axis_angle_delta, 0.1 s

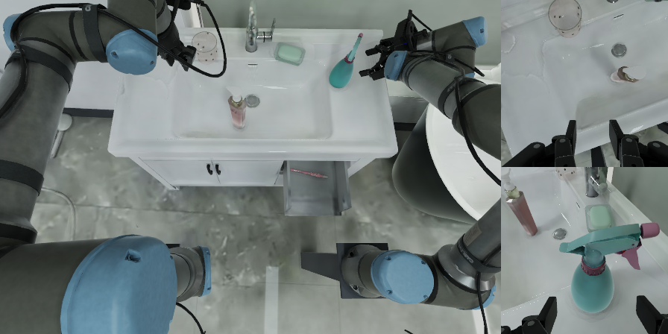R 676 -366 101, 25 66 -71, 93 -36 0, 88. L 539 219 272, 16 -6 -99, -34 -94 0, 40. Camera 62 37 884, 29 -1 -96, 0 -100 1

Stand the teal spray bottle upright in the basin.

right position: 0.4 1.1 -1.2; rotation: -0.05 0.85 0.52 0.2
left position: 0.0 0.0 0.0; rotation: 0.36 -0.93 0.09 0.1; gripper: 4.0
